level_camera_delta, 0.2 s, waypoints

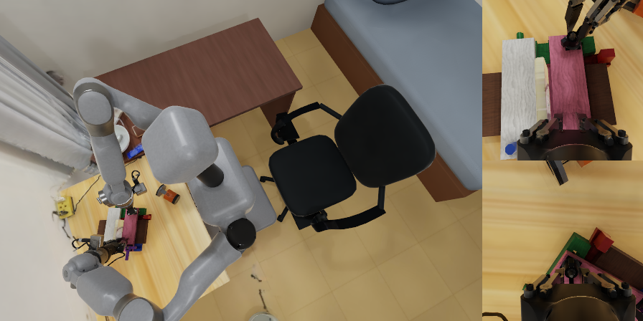R -520 1146 115, -22 96 -15, 55 0 -84, 21. L -541 1156 -14, 3 95 32, 100 0 -8, 19. Camera 1188, 0 95 31, 100 0 0

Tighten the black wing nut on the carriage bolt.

R500500499500507500512 L500502501499499500501
